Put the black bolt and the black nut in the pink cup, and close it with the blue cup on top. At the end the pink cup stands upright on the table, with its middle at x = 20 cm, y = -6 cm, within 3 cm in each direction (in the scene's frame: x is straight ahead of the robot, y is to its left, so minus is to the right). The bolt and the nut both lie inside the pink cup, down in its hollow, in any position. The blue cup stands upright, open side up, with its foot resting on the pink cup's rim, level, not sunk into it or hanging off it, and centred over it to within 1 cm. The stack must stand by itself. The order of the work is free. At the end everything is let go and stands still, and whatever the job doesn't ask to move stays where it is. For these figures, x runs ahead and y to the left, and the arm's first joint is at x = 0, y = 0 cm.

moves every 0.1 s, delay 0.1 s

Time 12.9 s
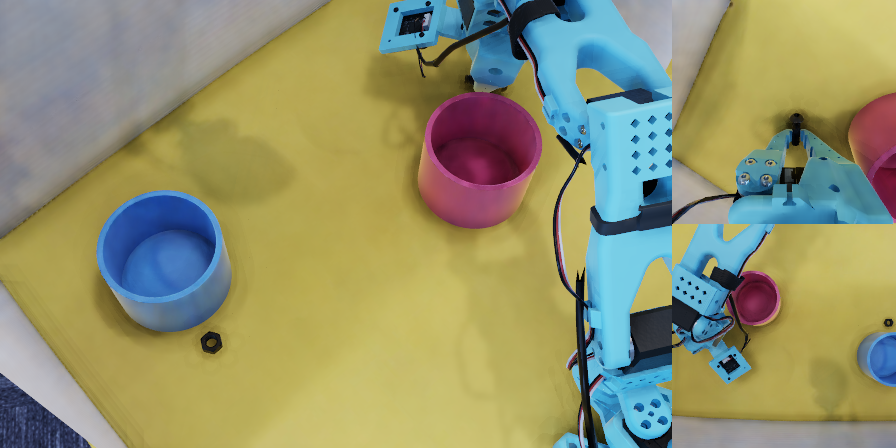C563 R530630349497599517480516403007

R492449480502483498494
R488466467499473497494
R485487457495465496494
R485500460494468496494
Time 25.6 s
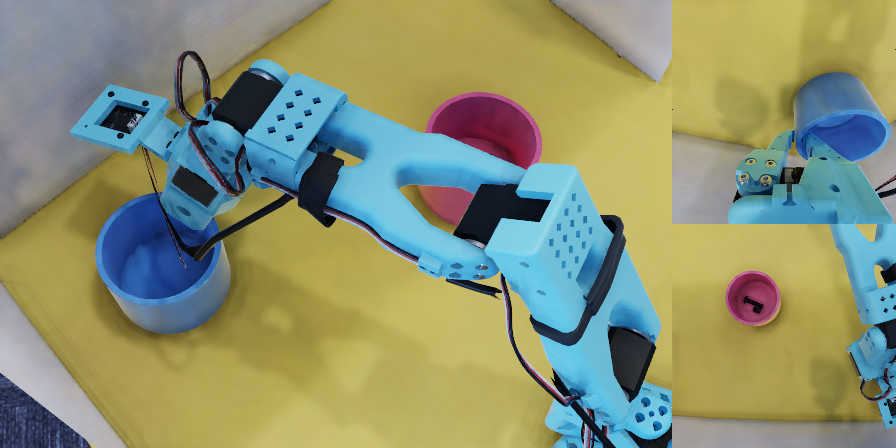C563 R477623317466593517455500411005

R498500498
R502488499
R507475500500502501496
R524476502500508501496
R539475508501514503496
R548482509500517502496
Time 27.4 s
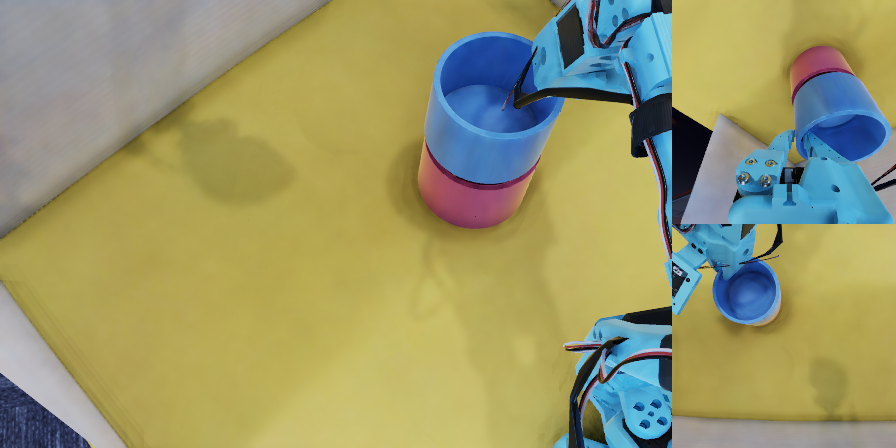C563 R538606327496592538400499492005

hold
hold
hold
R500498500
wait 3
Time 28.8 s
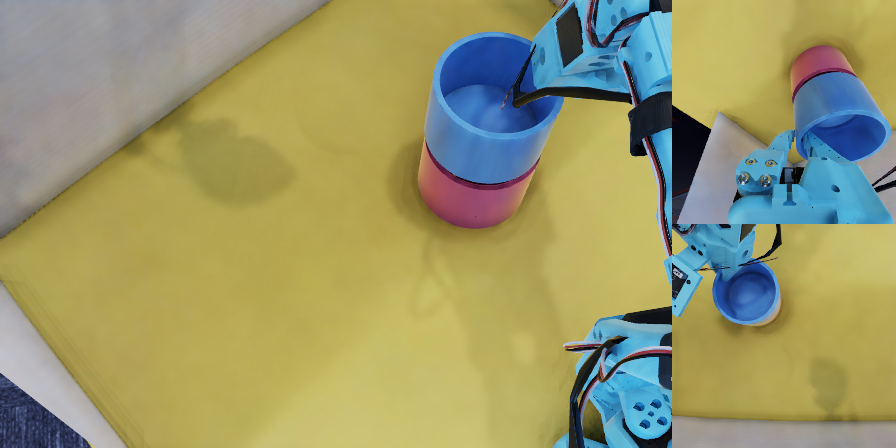C563 R538607327495592538401499490005

R500506501
R500505501
R500503500
R500503500
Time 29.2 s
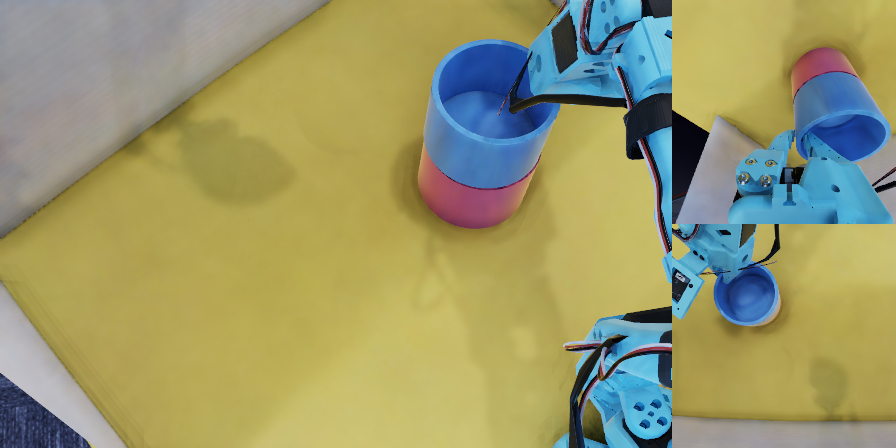C563 R538609328496593537401499489005

R500503500
R500503500
R500502500
R500503500
R500503500
R500502500
R500503500
R500502500
R500502501
R500502500
R500502500
R500502500499499500520
R500503500499499499520
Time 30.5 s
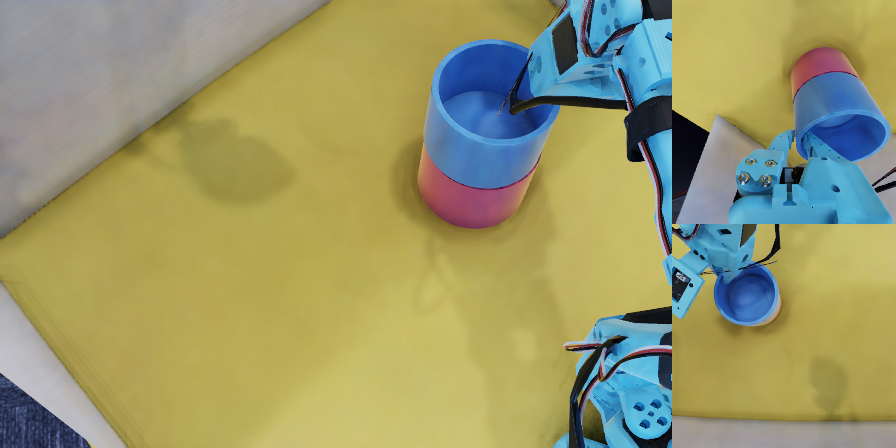C563 R538609328495592538401499489007

R500502500500499500515
hold
hold
hold
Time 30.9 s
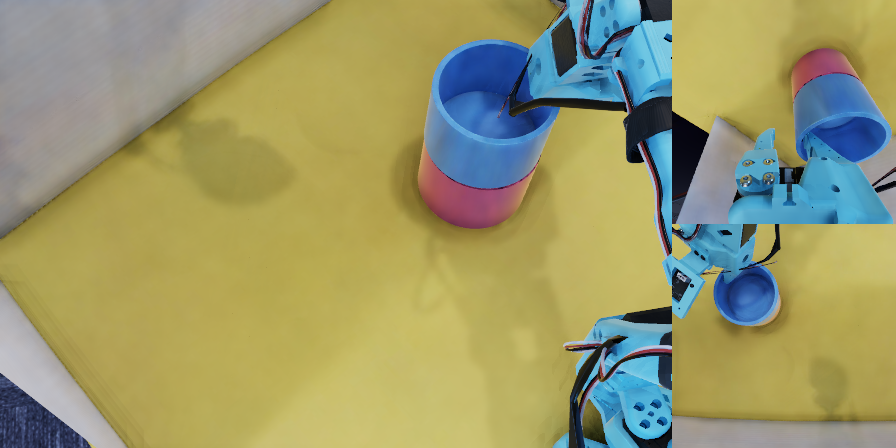C563 R538609328496593538401499489023

hold
R496499500499497500500
R492497498499495500500
R494485493500496500500
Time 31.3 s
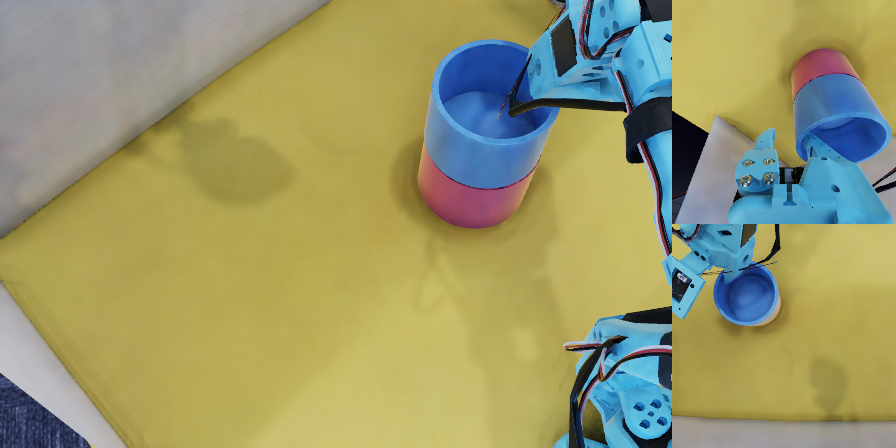C563 R538609328495592538401500489023

R498473488
R505471484506502501500
R511475481510505501500
R507487488506503501500
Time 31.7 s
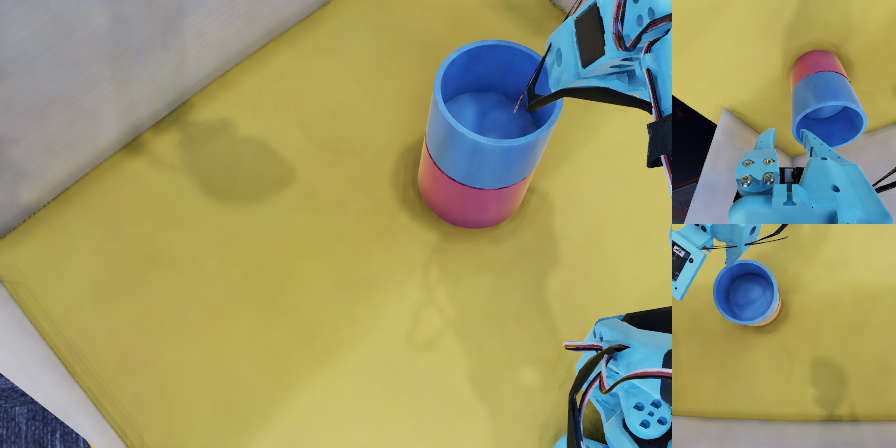C563 R539600322495591542401500489023

R502496497
hold
hold
hold
hold
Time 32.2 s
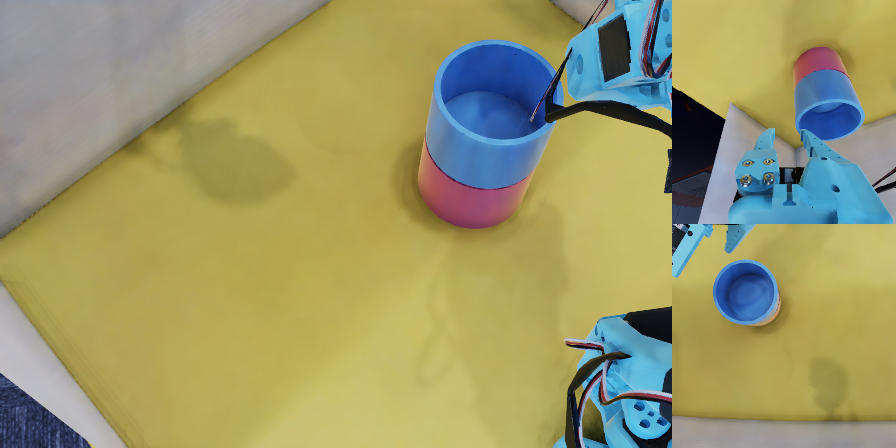C563 R540598321496589545400500491023

hold
hold
hold
hold
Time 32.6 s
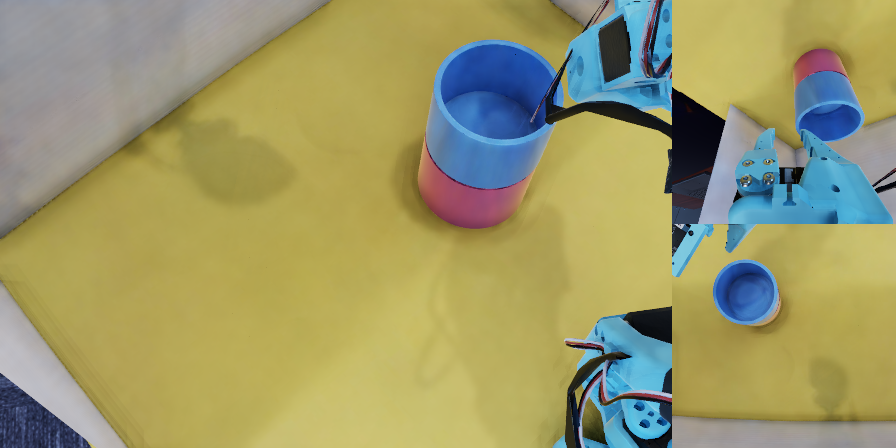C563 R540598321496589544400500491023

hold
hold
hold
hold
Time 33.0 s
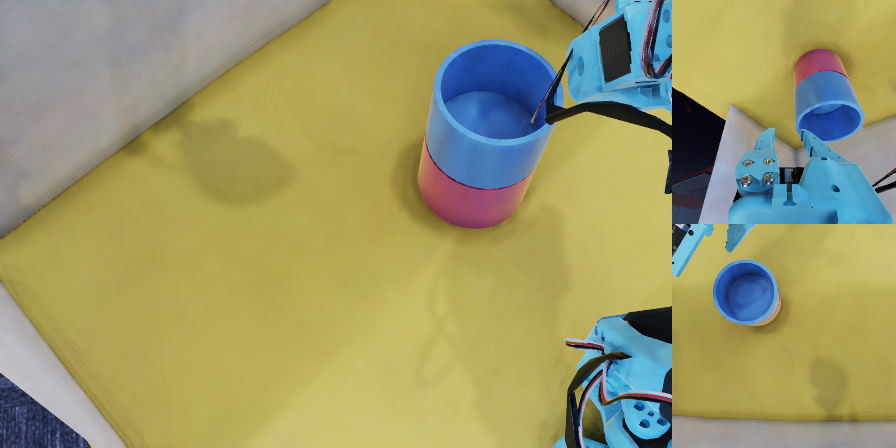C563 R540598320496589544400500491023

done
